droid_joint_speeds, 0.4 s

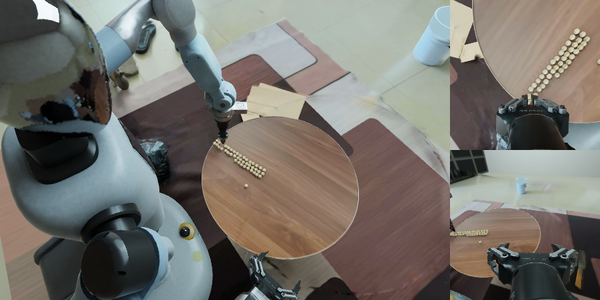R joints -110 77 71 136 18 -33 -38, 307 -323 266, 79 23 -57, 27 -96 -1, 104. L joints -41 -71 131 -85 -133 24 -7, 440 227 33, 0 0 -100, -50 -87 -1, 10. Camera 83 -387 1152, 26 44 -86, 86 -51 0

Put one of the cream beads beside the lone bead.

[0.00, 0.00, 0.00, 0.00, 0.00, 0.00, 0.00, 0.00, 0.00, -0.20, -0.16, -0.06, -0.27, 0.02, -0.23, 0.96]
